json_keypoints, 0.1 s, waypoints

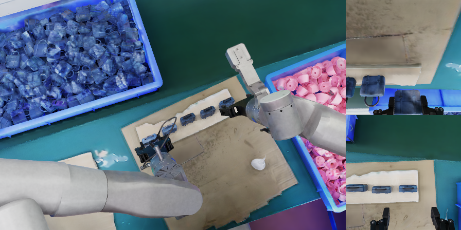R 399 -211 137, 42 5 -91, 12 -99 1, 63. L 380 23 75, 57 6 -82, -14 99 -2, 40. Camera 159 35 1098, 26 -8 -96, -30 -95 0
{"right": {"points": [348.4, -216.7, 245.4, 393.8, -169.9, 136.4, 403.8, -252.3, 136.9]}, "left": {"points": [311.3, 15.8, 173.6, 375.8, 53.1, 74.8, 383.9, -6.3, 75.9]}}

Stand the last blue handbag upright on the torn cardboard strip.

{"right": {"points": [348.1, -215.4, 245.2, 394.1, -169.2, 136.0, 403.2, -252.9, 136.9]}, "left": {"points": [317.0, 12.6, 156.1, 384.6, 45.7, 59.4, 390.3, -3.7, 59.3]}}
